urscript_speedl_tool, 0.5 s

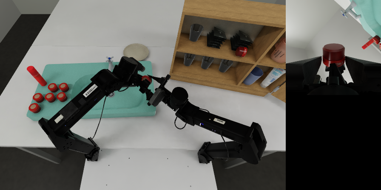R 17 600 468, -73 -8 68, -53 69 -50, 53. L 9 597 469, 56 65 51, -68 1 74, 48. Camera 837, 0 84 54, 100 0 0

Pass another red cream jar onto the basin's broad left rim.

speedl(in_tool([0.017, -0.029, -0.107, 0.08, 0.06, 0.07]), a=5) # right
rq_move(52) # right
speedl(in_tool([0.042, 0.033, -0.101, -0.08, 0.04, -0.17]), a=5) # left
rq_move(155) # left
